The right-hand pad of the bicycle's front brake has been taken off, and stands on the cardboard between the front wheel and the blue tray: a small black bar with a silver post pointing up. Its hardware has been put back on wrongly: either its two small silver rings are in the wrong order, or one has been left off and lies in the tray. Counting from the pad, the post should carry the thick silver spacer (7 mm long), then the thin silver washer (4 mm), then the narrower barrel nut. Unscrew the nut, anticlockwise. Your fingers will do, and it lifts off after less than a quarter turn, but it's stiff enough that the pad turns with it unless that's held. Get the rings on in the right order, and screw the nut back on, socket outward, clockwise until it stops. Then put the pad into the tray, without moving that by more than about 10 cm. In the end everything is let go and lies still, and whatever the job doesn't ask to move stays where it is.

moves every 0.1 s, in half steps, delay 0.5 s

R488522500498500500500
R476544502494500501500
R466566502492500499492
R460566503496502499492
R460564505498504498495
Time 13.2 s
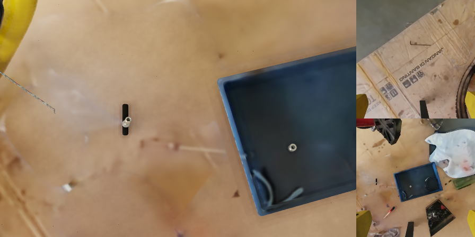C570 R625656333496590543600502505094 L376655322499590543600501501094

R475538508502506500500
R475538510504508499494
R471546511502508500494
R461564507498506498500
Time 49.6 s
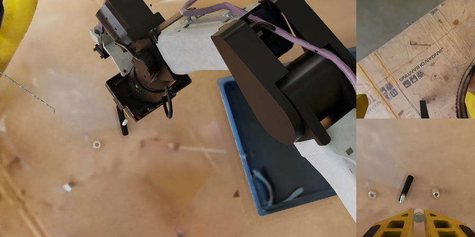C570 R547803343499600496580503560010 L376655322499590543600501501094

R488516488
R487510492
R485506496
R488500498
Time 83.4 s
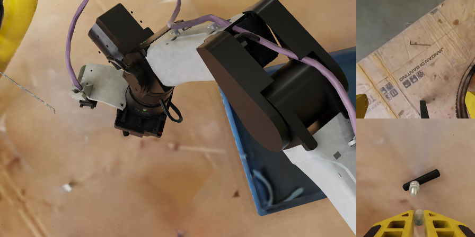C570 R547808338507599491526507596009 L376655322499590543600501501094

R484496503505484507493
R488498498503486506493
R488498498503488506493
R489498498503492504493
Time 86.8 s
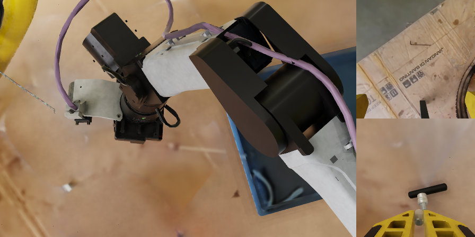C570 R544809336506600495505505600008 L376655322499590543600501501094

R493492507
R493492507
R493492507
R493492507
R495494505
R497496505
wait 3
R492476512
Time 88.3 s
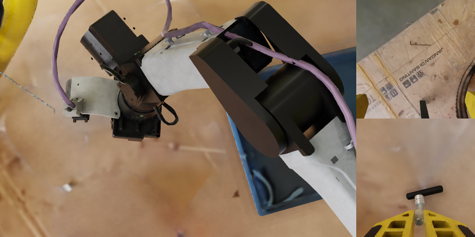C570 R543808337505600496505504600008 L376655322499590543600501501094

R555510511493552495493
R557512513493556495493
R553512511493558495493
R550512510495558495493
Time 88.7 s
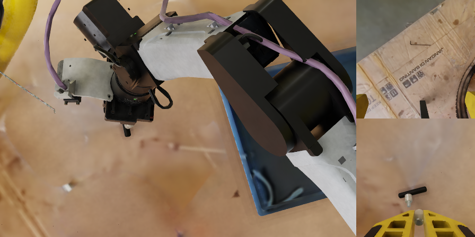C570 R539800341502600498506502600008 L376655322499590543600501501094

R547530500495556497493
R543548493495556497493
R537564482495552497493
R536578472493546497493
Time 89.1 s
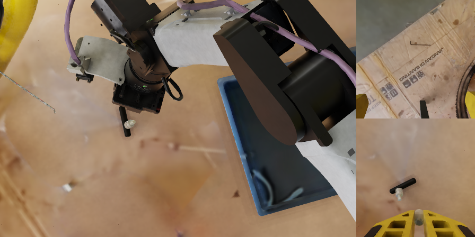C570 R544800346501600497528503596008 L376655322499590543600501501094

R535584466493538495493
R531570468493528495493
R525560480495526497493
R520552487497526496493
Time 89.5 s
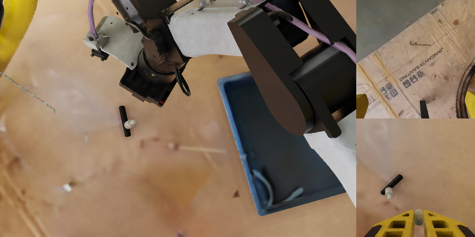C570 R548800349500600497548503588008 L376655322499590543600501501094

R518552489497524496493
R525554482495524497493
R529554477495520495493
R528554475493520495493
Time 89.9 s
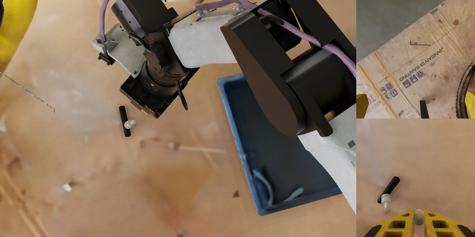C570 R551807347500600495563504578008 L376655322499590543600501501094

R527554477495520495493
R527550477495518495493
R529544477495514495493
R529540477495512495493
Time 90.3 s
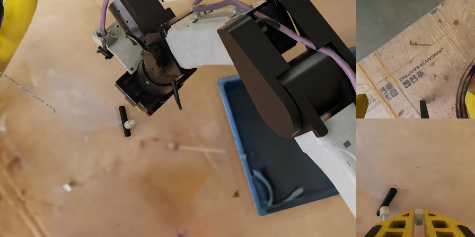C570 R550810348499600497570503571008 L376655322499590543600501501094

R527538479495508495493
R527536477495508495493
R527538477495506495493
R527532477493506495493
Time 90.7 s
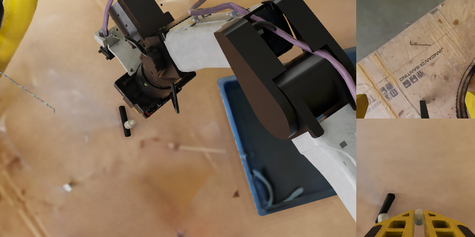C570 R551812348498600497574503567008 L376655322499590543600501501094

R520520485495504495493
R508506497
hold
hold
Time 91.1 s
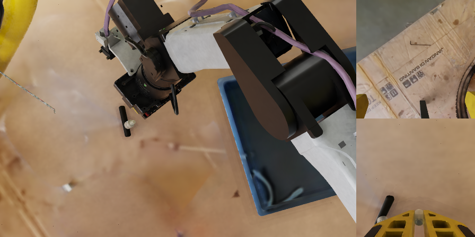C570 R551814348498600497576504565008 L376655322499590543600501501094

R504500497500498498517
R502500498500498498517
R502500498500498500514
hold
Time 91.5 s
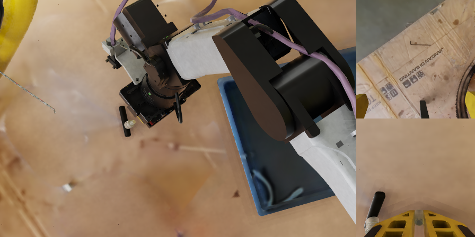C570 R554817345500600494577504563008 L376655322499590543600501501094

hold
hold
R493472509
R484442523
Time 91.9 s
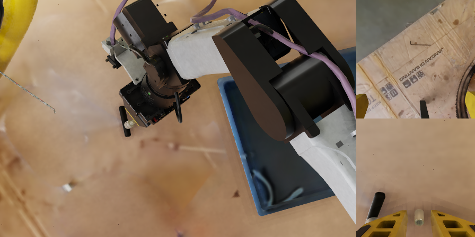C570 R554817345500600494577504563023 L376655322499590543600501501094

R481426521
R476410524
R472420525504506510500
R471438519501514516500
R471460507496524523500
R471470499493532530500
R465470500492538536500
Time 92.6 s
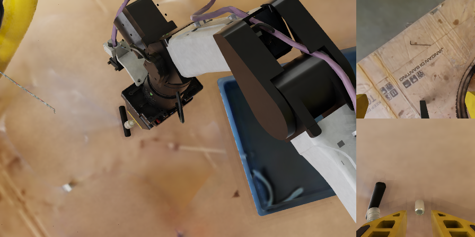C570 R555816344502600491578504563023 L376655322499590543600501501094

R453464510495540541500
R442458518497542543500
R439458520499542545500
R441458522499538543500
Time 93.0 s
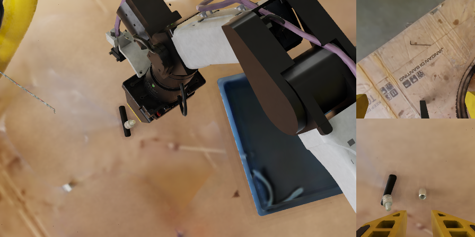C570 R554809343498599489581508558023 L376655322499590543600501501094

R445460523501536540500
R454470528503526532500
R460474529506516525500
R463478531508510521500
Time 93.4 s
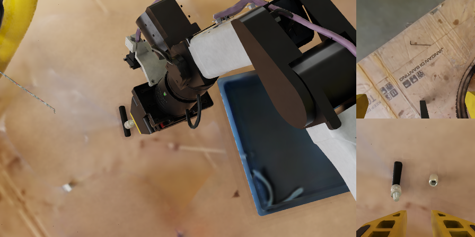C570 R554810337483597484589522541023 L376655322499590543600501501094

R471484523507506515500
R480490515504504513500
R487496508504504510500
R490502502502504510500
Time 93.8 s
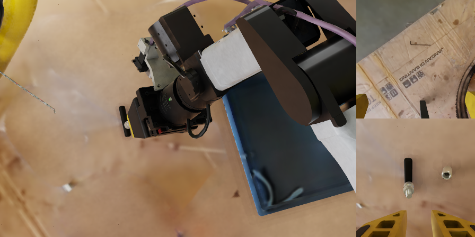C570 R552811335470594483591533526023 L376655322499590543600501501094

R492502499501502508500
R492502499501502508500
R492500499501502506500
R492498501499502506500
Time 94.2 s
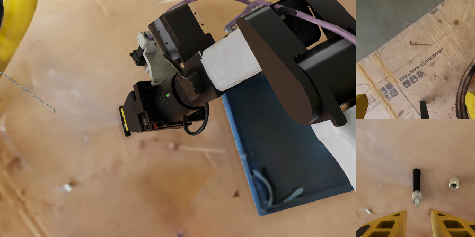C570 R549810337465593486590537524023 L376655322499590543600501501094

R492498501
R492498501
R494498501
R494498503
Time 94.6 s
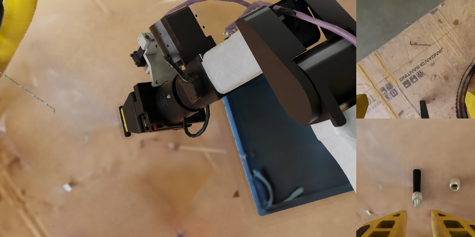C570 R549811337464592487589538524023 L376655322499590543600501501094

R496498503
hold
hold
hold
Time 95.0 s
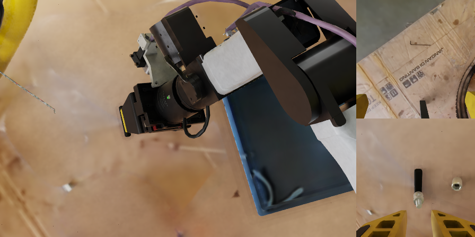C570 R549811336463592487589539523023 L376655322499590543600501501094

hold
R498508500
R496516501
R494520503
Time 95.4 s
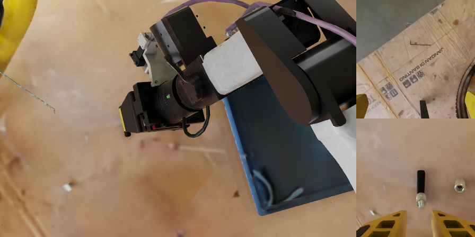C570 R548810336461591487588541523023 L376655322499590543600501501094

R492514503
R490510504
R488510504
R488512504
R490512502
R492510501
R492504503
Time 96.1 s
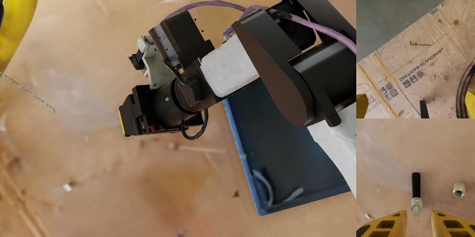C570 R548813336461591487589541522023 L376655322499590543600501501094

R492500503
R492498501
R494498501
R494498501
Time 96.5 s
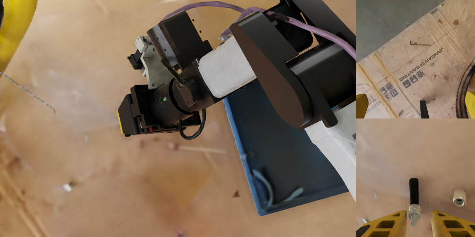C570 R548816337461591487589541521023 L376655322499590543600501501094

R494498501
R494498501
R496500501
hold
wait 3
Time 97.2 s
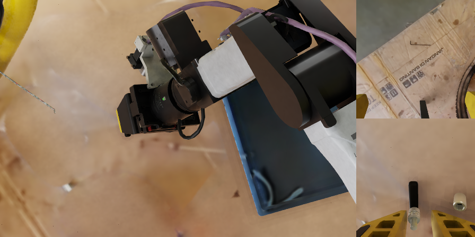C570 R548816337461591488589541521023 L376655322499590543600501501094

R502500498502500500477
R502500500502500500477
R502500498500500498491
R502500498500500498491
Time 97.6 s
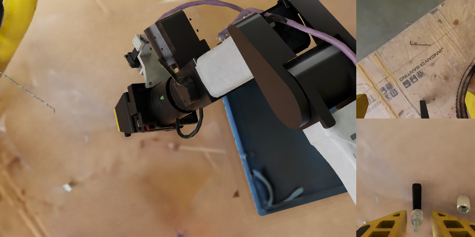C570 R547816338461591488588541522023 L376655322499590543600501501094

R502500498500500498491
hold
hold
hold
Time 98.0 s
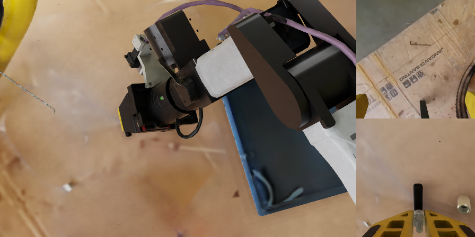C570 R547816338461591488588541522010 L376655322499590543600501501094

hold
R502500498503500483491
R500498498505500469491
R498498500507500456491
R498498500506500450491
R502498500506502450491
R510500500506504450491
R524504498503506455491
R534508494499506458491
R535508492497506468491
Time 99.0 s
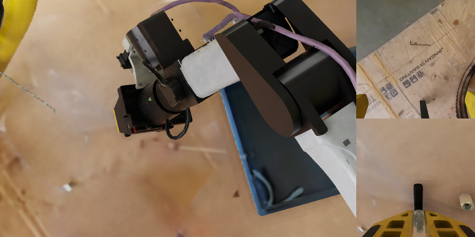C570 R546815338473596490593528524010 L376655322499590543600501501094

R531506493496506478491
R531508493498506486491
R525508494496504490491
R520506497497504494491
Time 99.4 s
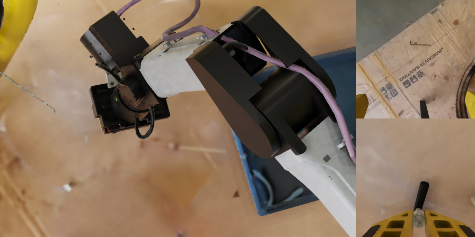C570 R542814339492600495596509527010 L376655322499590543600501501094

R519506495497502494491
R516506497
R512506496
R510506496
